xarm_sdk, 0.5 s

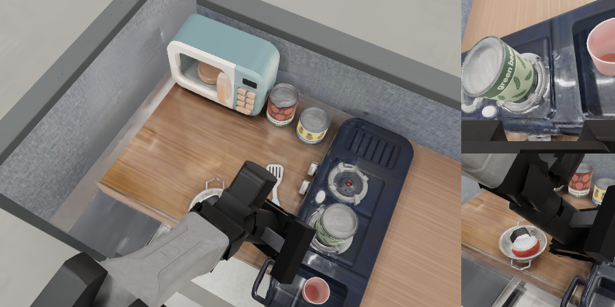R 280 -101 31, 38 -62 -69, -89 -2 -46, 25. Camera 64 -106 757, 37 20 -91, 48 -88 0
arm.set_servo_cartesian([279.9, -101.0, 31.0, -146.1, -33.9, -109.2])
arm.set_gripper_position(287)

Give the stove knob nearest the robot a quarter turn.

arm.set_servo_cartesian([283.3, -98.8, 29.6, -128.2, -26.0, -118.1])
arm.set_gripper_position(0)
